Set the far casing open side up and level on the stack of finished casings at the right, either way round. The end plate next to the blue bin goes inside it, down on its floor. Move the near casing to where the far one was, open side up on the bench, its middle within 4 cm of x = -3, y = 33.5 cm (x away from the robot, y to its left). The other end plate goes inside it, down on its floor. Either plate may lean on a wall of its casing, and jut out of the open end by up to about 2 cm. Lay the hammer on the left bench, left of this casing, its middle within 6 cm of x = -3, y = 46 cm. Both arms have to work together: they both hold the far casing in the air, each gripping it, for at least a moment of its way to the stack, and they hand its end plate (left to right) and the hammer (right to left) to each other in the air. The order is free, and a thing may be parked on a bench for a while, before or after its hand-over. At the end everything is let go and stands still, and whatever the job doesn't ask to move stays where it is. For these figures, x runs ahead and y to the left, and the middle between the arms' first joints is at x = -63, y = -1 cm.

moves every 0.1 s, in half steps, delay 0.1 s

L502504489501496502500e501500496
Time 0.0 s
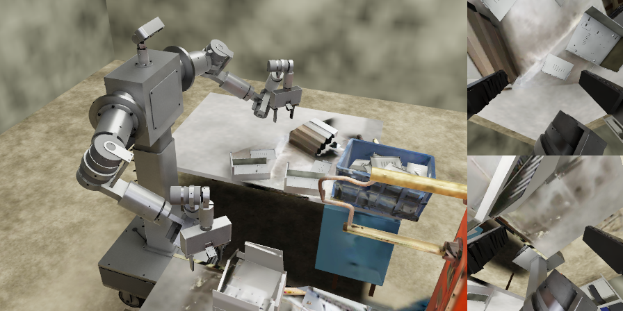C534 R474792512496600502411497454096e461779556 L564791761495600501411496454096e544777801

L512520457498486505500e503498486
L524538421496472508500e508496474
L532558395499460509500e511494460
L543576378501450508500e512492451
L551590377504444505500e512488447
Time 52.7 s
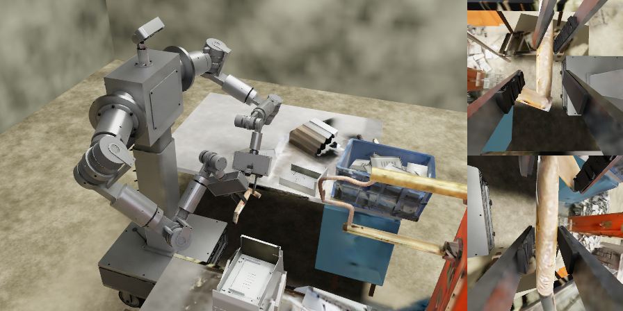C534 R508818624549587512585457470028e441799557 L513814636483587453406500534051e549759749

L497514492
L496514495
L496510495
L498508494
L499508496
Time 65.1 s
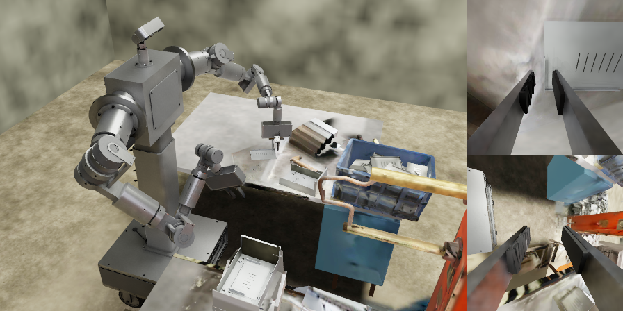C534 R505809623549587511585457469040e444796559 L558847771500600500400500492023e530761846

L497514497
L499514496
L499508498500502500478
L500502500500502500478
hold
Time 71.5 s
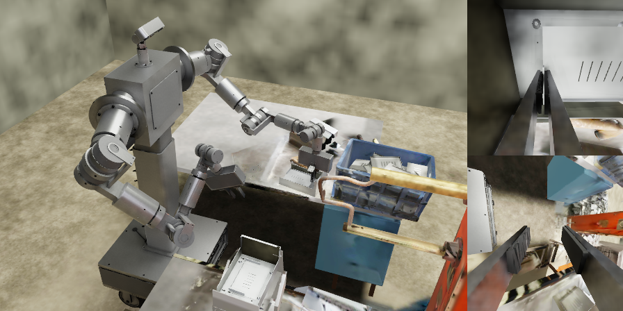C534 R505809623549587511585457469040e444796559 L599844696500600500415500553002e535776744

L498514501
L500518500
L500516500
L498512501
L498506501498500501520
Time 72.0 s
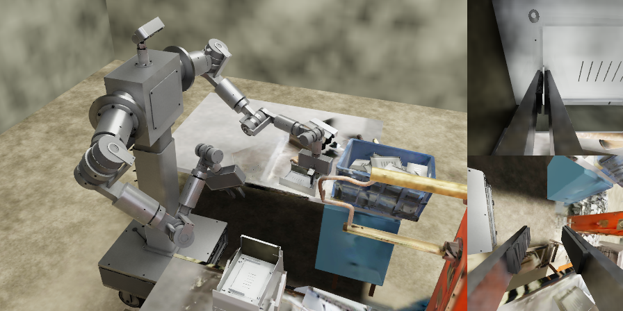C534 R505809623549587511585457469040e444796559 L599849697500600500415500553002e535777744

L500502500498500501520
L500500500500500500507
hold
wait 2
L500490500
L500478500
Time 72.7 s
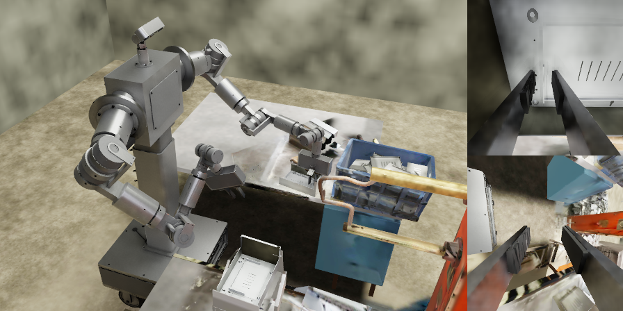C534 R505809623549587511585457469040e444796559 L599849697500600500415500553021e535777745

L500474500500500500517
L501474502500500500517
L502474499500500500505
L502474499
L500474500
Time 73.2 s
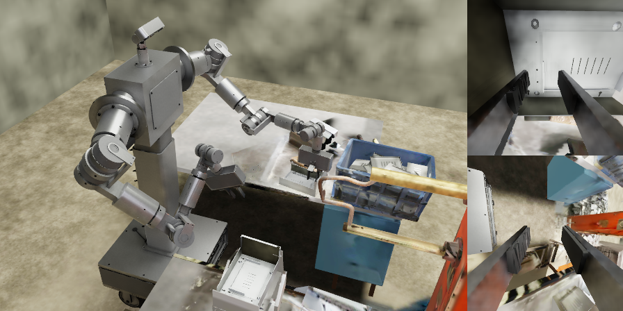C534 R505809623549587511585457469040e444796559 L599841697500600500415500553038e536776745

L500476500
L502474499
L502474499
L502486499
hold
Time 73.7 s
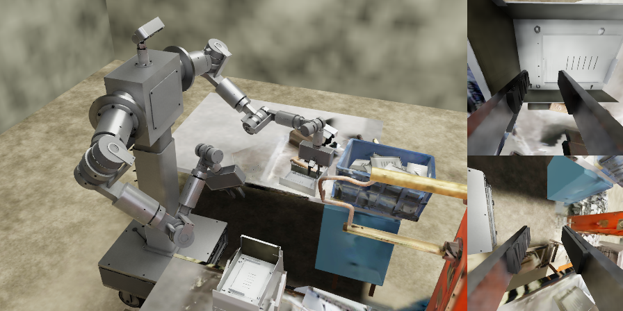C534 R505809623549587511585457469040e444796559 L599836697500600500415500553038e537775744

hold
hold
hold
hold
hold
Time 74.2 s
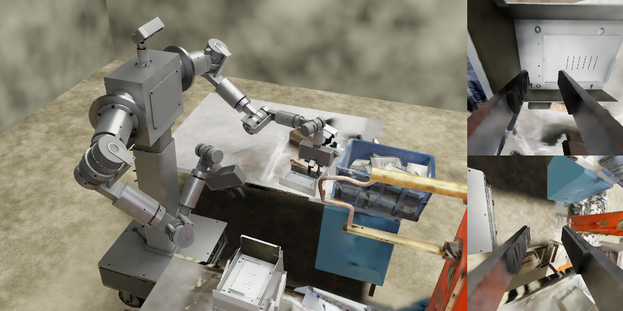C534 R505809623549587511585457469040e444796559 L599836697500600500415500553038e537775744

hold
hold
hold
hold
hold
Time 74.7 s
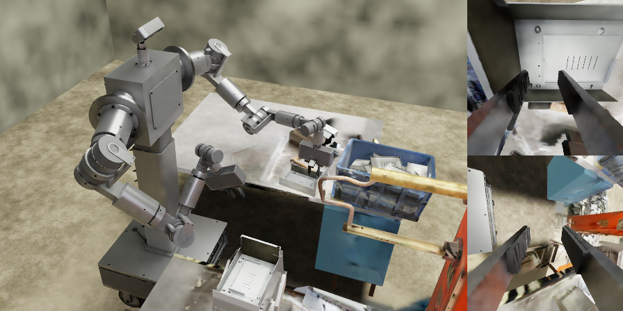C534 R505809623549587511585457469040e444796559 L599836697500600500415500553038e537775744

hold
hold
hold
hold
hold
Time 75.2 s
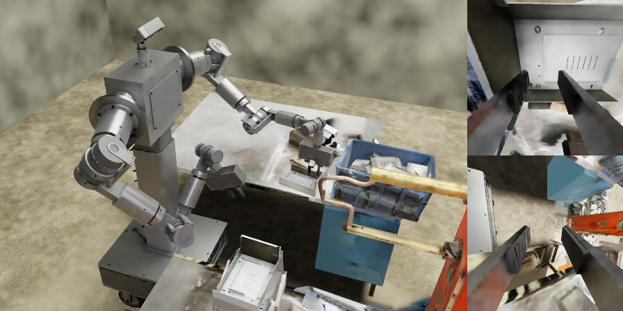C534 R505809623549587511585457469040e444796559 L599836697500600500415500553038e537775744

done
